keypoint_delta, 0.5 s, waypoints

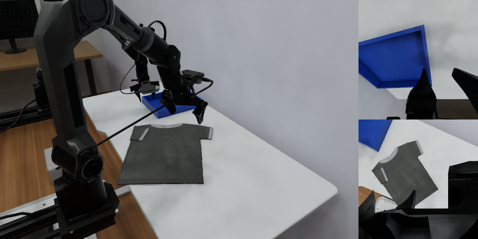R 22 374 681, 20 94 29, 82 0 -57, 100. L -170 517 1116, 2 98 20, -95 8 -31, 60. Camera 602, 0 50 87, 100 0 0

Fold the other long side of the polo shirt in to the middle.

R487527533484502490494504506 L513492537499502458499508483
